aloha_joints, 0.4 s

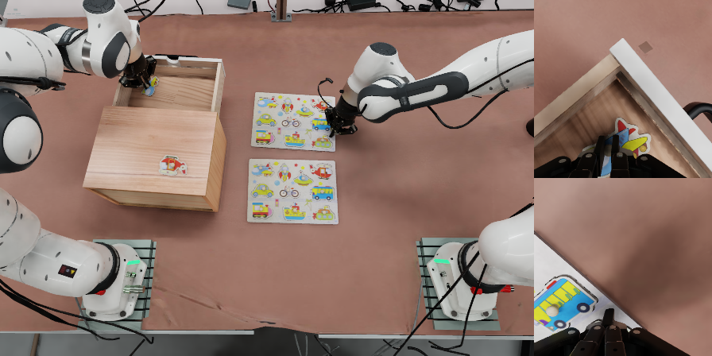R joints -14 43 46 -118 -20 142 87, 446 -173 20, -23 22 -95, -72 -70 1, 0. L joints -17 15 9 -123 5 142 -58, 580 458 139, 8 9 -99, 72 -70 0, 12. Camera -52 39 1041, 31 2 -95, 0 -100 -2
[-0.293, 0.259, 0.163, -2.152, 0.093, 2.471, -1.019, 0.14, -0.241, 0.750, 0.796, -2.055, -0.351, 2.479, 1.518, 0.00]

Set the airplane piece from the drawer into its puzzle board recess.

[-0.295, 0.229, 0.162, -2.141, 0.093, 2.422, -1.017, 0.00, -0.234, 0.775, 0.787, -2.051, -0.355, 2.502, 1.516, 0.00]
